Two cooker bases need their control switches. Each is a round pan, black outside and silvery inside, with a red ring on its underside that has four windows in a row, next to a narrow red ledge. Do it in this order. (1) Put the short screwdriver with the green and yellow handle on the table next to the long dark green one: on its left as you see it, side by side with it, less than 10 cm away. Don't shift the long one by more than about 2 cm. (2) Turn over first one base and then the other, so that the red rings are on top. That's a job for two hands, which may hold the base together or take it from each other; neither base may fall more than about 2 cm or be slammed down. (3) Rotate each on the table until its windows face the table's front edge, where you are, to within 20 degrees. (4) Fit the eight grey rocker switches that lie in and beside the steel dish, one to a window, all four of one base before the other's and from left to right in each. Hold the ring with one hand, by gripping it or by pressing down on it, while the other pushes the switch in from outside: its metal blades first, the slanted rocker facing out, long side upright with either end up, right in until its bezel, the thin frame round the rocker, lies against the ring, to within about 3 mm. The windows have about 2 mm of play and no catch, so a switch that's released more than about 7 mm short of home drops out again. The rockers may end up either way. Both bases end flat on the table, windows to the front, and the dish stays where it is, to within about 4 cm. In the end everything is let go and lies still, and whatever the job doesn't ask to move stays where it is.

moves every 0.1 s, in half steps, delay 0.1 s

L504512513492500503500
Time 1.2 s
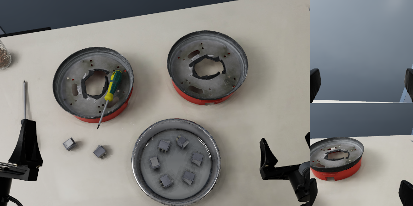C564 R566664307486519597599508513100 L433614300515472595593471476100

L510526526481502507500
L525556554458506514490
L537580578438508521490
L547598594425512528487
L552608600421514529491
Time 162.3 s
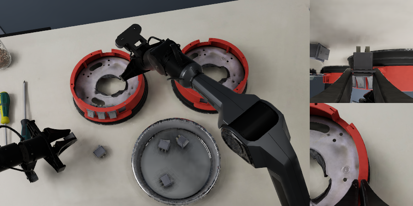C564 R476691376459580544572499570000 L436697321564562547443497582024

L547476497503568549490
L545482494504568553490
L543486496506566557490
L540488500510564560490
L540488504513562565490
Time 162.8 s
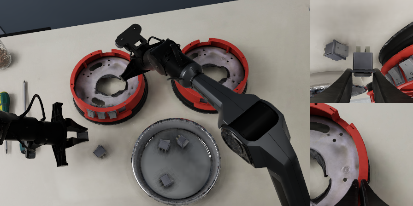C564 R476691376459580544572499570000 L447694319554583516495484599024

L539488508519560565490
L541488510525558566490
L542486514529556565490
L544486516533554563490
L546486521540554562490
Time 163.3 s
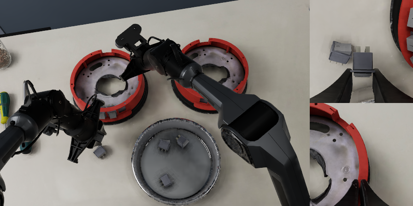C564 R476691376459580544572499570000 L458695318518598510547483587024

L549488523544556559490
L551488524544556557490
L555492522547558551490
L560496521547558549490
L557502522546556543490
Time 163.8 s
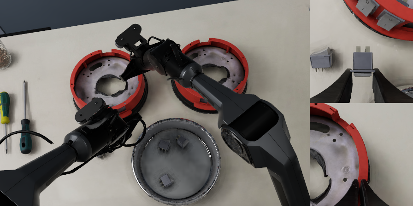C564 R476691376459580544572499570000 L469695319488592536584490553024

L553506522543554539490
R502504498 L530504533533538525490
L510500542522526515490
L493498548513514506490
L483496548508506503490
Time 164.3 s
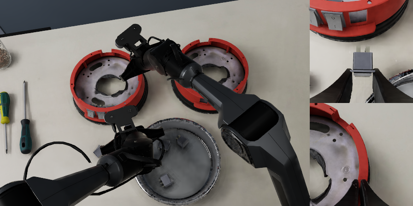C564 R476691376459580544572499570000 L476697324485581557596498528024

R500504498 L482496542
L487492534
L496488526
L503486521506502499490
L504488517506502499490
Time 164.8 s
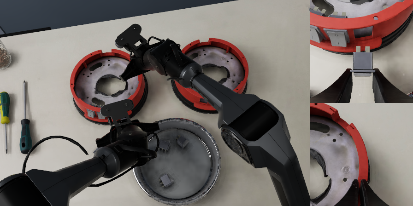C564 R476691376459580544572499570000 L473699328484581557596499528024

L504488517505502497490
L504488515
L504486515
L502488512
L503490508
